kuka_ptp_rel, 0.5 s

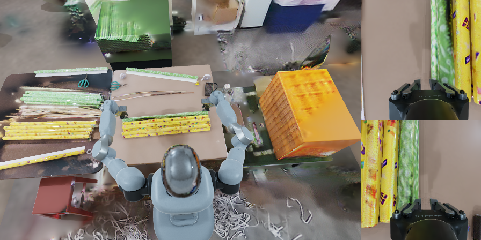R joints -12 64 -23 51 -24 -8 -67, 668 -219 23, 25 23 -94, 96 3 26, 20. L joints 17 -48 13 -46 25 -4 68, 646 418 21, 26 -15 -95, -96 -3 -26, 20. Camera -141 5 1435, 45 -2 -89, -7 -100 -1

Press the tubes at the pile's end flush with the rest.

R: PTP_REL {A1 -0.76, A2 -0.82, A3 0.11, A4 1.79, A5 0.10, A6 -0.75, A7 -0.10}
R: GRIP(19.8)
L: PTP_REL {A1 0.64, A2 0.57, A3 -0.16, A4 -1.28, A5 -0.25, A6 0.59, A7 0.10}
